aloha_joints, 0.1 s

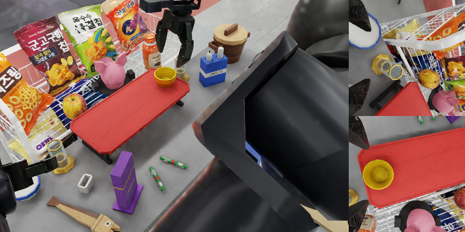R joints -67 -46 71 -102 -12 68 62, 499 -187 149, 8 25 -97, 95 -30 0, 94. L joints -30 58 -37 -88 52 38 -28, 537 283 90, 47 -53 -70, -61 -77 17, 92. Camera -13 426 726, 44 -55 -71, -78 -62 0
[-0.521, 1.014, -0.648, -1.531, 0.913, 0.669, -0.480, 0.98, -1.169, -0.796, 1.231, -1.774, -0.215, 1.181, 1.083, 1.00]

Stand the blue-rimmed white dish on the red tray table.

[-0.418, 1.019, -0.639, -1.489, 0.831, 0.504, -0.338, 0.98, -1.169, -0.796, 1.231, -1.775, -0.216, 1.180, 1.084, 1.00]
